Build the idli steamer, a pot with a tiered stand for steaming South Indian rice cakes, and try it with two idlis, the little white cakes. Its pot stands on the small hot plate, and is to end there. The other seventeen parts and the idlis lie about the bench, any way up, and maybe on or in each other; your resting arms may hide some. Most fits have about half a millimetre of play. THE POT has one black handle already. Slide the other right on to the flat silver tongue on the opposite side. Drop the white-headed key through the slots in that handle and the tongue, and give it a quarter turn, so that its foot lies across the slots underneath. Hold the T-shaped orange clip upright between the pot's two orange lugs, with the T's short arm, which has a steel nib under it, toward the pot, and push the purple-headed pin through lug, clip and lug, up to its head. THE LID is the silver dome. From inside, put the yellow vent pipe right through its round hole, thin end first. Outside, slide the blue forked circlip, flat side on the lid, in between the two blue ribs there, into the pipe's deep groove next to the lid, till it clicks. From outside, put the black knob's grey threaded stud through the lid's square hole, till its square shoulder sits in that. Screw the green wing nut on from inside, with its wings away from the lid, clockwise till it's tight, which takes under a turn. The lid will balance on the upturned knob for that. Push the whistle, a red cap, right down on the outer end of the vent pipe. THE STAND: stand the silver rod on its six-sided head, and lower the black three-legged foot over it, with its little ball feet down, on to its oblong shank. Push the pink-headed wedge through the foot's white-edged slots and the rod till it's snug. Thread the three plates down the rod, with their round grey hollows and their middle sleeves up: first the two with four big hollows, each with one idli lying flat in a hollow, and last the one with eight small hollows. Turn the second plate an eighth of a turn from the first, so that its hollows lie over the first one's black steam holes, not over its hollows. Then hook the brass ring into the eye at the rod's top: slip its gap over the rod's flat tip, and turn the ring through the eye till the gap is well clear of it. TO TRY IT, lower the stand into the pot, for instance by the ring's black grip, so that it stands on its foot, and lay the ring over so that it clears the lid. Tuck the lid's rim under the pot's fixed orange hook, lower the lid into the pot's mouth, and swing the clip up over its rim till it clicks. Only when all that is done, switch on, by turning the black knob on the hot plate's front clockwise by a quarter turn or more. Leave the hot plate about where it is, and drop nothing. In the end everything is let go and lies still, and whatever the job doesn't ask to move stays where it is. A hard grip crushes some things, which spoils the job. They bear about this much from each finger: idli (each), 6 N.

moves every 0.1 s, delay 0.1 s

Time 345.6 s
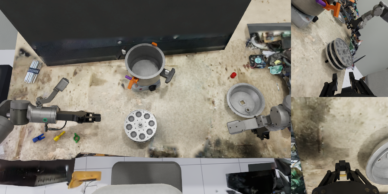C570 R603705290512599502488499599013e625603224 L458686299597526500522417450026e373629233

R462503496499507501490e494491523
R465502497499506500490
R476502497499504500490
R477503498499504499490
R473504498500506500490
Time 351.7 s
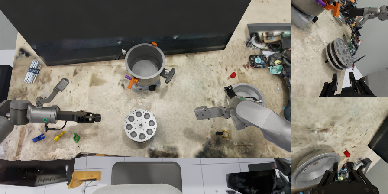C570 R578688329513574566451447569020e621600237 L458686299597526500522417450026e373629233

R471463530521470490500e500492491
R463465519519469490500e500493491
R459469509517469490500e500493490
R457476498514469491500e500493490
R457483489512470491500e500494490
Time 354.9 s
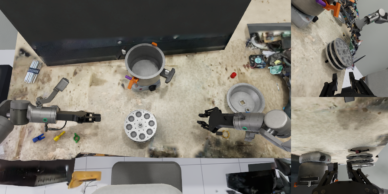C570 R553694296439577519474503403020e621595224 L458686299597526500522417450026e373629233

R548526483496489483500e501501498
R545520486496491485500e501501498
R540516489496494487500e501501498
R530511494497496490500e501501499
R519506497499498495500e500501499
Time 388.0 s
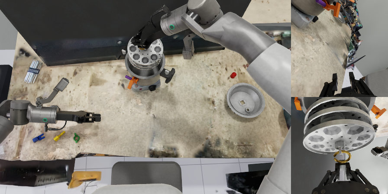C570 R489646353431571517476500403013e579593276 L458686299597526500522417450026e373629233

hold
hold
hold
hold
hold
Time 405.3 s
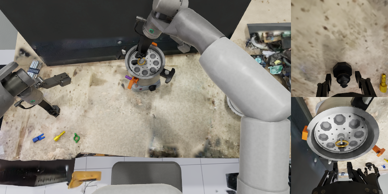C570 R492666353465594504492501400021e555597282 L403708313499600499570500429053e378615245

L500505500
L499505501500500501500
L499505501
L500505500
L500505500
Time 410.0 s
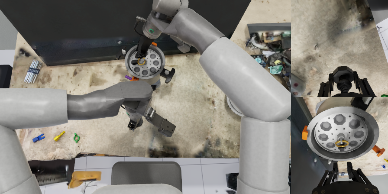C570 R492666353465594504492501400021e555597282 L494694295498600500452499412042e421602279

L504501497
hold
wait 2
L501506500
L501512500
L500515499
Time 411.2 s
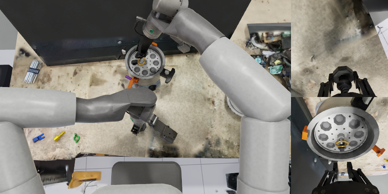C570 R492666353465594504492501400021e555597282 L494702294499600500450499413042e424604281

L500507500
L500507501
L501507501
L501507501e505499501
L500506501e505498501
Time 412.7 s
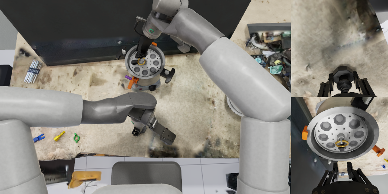C570 R492666353465594504492501400021e555597282 L494710293499600500450499413042e426607282

L500503502
L501503501
L501503501
L501502501
hold
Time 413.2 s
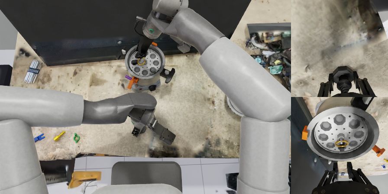C570 R492666353465594504492501400021e555597282 L494712294499600500451499413042e427607282

hold
hold
L500500501500500500514
L500500500500500500509
L500500500500500500507
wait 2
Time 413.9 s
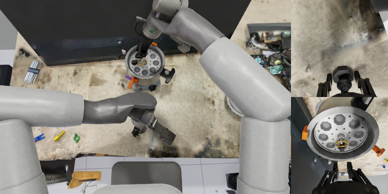C570 R492666353465594504492501400021e555597282 L494711294499600500451499413050e427607282

hold
L500497500
L500493500
L500488500
L500485499
L500484499
L500488500
L500488500
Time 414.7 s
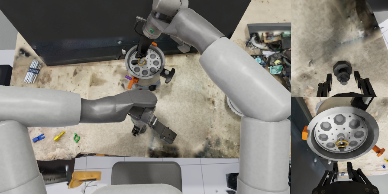C570 R492666353465594504492501400021e555597282 L495705294499600500450499413050e426603281

L500486499
L501484500
L500487500e501487495
L500490500e502488496
L499491501
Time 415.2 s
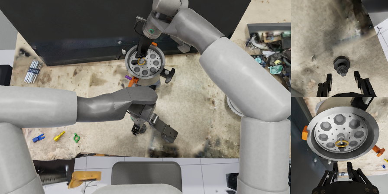C570 R492666353465594504492501400021e555597282 L495699294499600500451499413050e426599279

L500494499
L500498498
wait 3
L498499500e498499499
L493498505501502499500e491498497
L484497510501504498500e481498493
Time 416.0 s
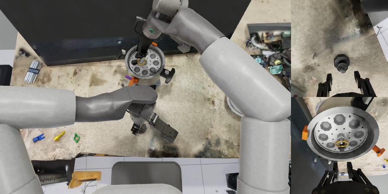C570 R492666353465594504492501400021e555597282 L494698295500600501449500414050e423597277

L475497513501506497500e472498489
L467496514502509497500e464498484
L460496511501511497500e459499479
L454497507501512497500e455501474
L448499502501513498500e453505469
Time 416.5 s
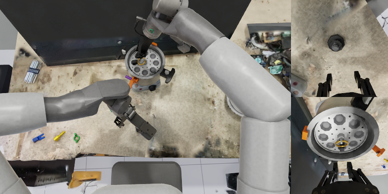C570 R492666353465594504492501400021e555597282 L477696301506600503434506425050e406598268

L445500495500514499500e453508465
L444502489499516500500e456512461
L446504484499517501500e459515459
L449507480499516502500e463518458
L453508477499516502500e468521458
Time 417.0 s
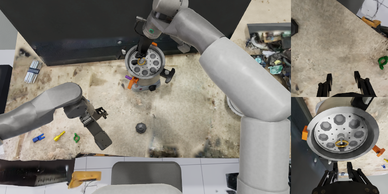C570 R492666353465594504492501400021e555597282 L449698296505600501414505449050e385604250

L459509476499515502500e473522459
L465509477500514502500e478522462
L472509480500513502500e484521467
L480508483500510501500e489518474
L486506488500507501500e493514481
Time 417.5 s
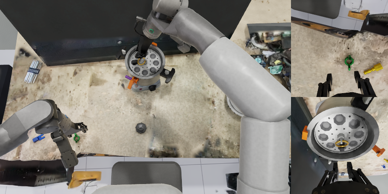C570 R492666353465594504492501400021e555597282 L432702286501600500404501472050e375613233

L492503493500504501500e496509489
L497501497e498504496
hold
hold
hold
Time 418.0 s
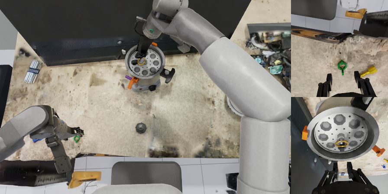C570 R492666353465594504492501400021e555597282 L430703284500600500403500476050e373616229

hold
L500503500500501500486
L500505500500501500486
L500507499499500500490
L500507499e499509501
L500507500e499511500
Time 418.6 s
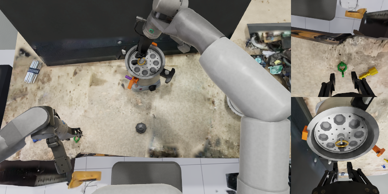C570 R492666353465594504492501400021e555597282 L430705284499600500403499477036e373617230

L500507500
L500507500
L500504501
L500504500
L500504500
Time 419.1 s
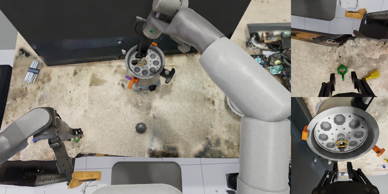C570 R492666353465594504492501400021e555597282 L430707284499600500403500477036e373619230

L500505500
L500505501
L500505500e499506499
L500505500e499506499
L500505500
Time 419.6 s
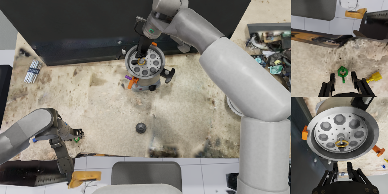C570 R492666353465594504492501400021e555597282 L430710283499600500403499477036e373620231

L500504501
L500504501
L500504500
L500504500
L500503501
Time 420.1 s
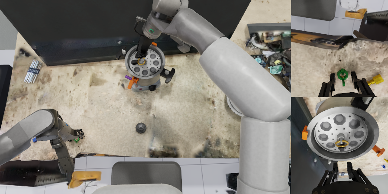C570 R492666353465594504492501400021e555597282 L430711283499600500403499477036e373621231

hold
hold
hold
L500501500500500499465
L500500500500500499465
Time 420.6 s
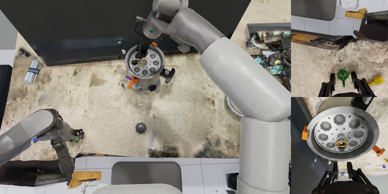C570 R492666353465594504492501400021e555597282 L430712284500600500403500477023e373621231

L500500500500499500478
L500500500500500500479
L500500500500500500479
L500500500500500500479
L500497500
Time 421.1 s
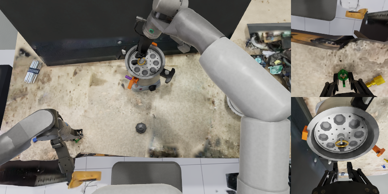C570 R492666353465594504492501400021e555597282 L430712284500600500403500476022e373621231

L500494500
L500488501
L501485501
L501484501
L501489501
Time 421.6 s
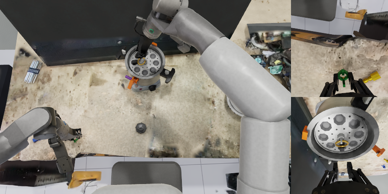C570 R492666353465594504492501400021e555597282 L430707283500600499403500476022e373620230

L501489501
L501487500
L501484501
L501489501
L500492502
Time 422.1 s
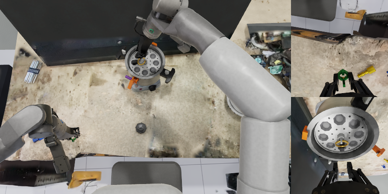C570 R492666353465594504492501400021e555597282 L430701284500600500403500476022e372620228

L500492500
L500494500
L501497501
hold
hold
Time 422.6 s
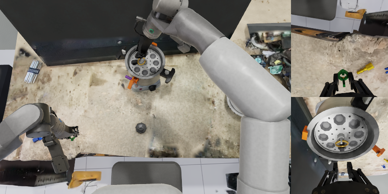C570 R492666353465594504492501400021e556597282 L430699284500600500403500476022e372619228

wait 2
R507501499500502500500
R514503498500505499500
R525504497499510500500
R532506495499513500500
R530505495499511500500
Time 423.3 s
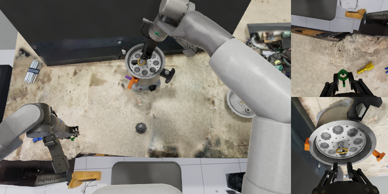C570 R501668353467594508479501402021e564595280 L430699284500600500403500476022e373618228

R528505494499511500500
R531506495499514500500
R530505495499513500500
R530506494499512500500
R532507493499514500500
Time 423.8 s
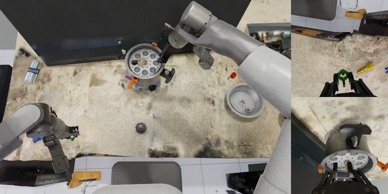C570 R516671351470594514457500410021e578594276 L430699284500600500403500476023e373618228

R528506494499512500500e521495489
R527506494499512500500e518494488
R534507495500515499500
R528506495499513500500
R526506494499513500500
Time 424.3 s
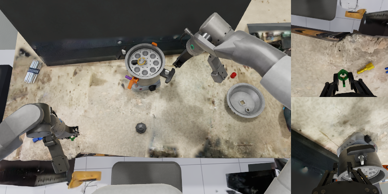C570 R531675349475595520436500423021e589593271 L430699284500600500403500476023e373618228

R530508494499516500500e515495487
R524508494499511500500e509492490
R526506496499512499500
R531508494499517500500
R524507495499511499500
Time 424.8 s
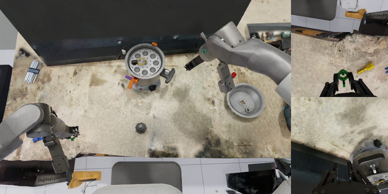C570 R545678346481595525418499443021e596593266 L430699284500600500403500476023e373618228

R522507494499511499500
R528508494499517500500
R534510492499520500500
R532510492499519499500
R530510492499519499500
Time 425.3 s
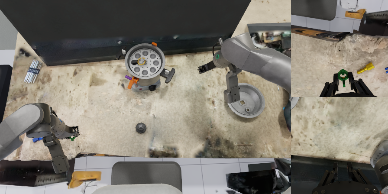C570 R558682343490596527405499468021e602594261 L430699284500600500403500476023e373618228

R529511493499520499500e516513491
R528511492498520499500e517517492
R523512491498519501500
R522511492499519500500
R523512491499519500500
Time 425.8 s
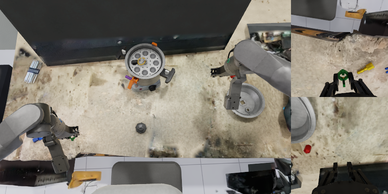C570 R572687340501596527400500505021e608598258 L430699284500600500403500476023e373618228

R522511491499519500500e512517495
R521511491498520499500e512520496
R515513491498520501500
R515512492499519500500
R511507495499511500500
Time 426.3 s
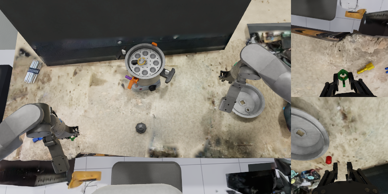C570 R582692337511596524408501539021e611603256 L430699284500600500403500476023e373618228

R508507494498510500500
R510508494499513500500
R510508495499513499500
R508507495499511500500
R507505497499509500500e501506501
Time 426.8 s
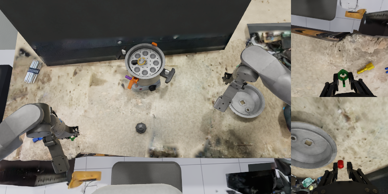C570 R585695334515597520417502556021e611604256 L430699284500600500403500476023e373618228

R508505497499509500500
R506505498500509500500
R506504498500506500500
R505503498499506500500
R505503497499507500500
